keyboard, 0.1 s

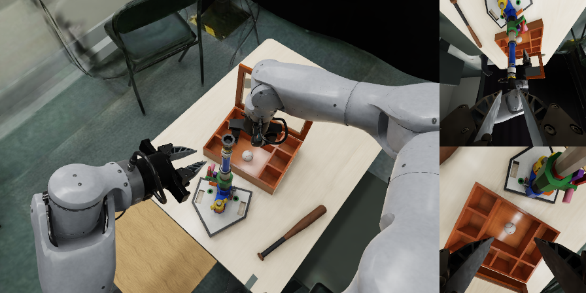R 87 780 430, -10 99 -5, -99 -10 6, 69. L -43 557 278, 69 50 53, -61 1 79, 31. Camera 902, 0 88 47, 100 0 0

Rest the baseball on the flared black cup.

R> d1 f4 w2 i1 q1 l1
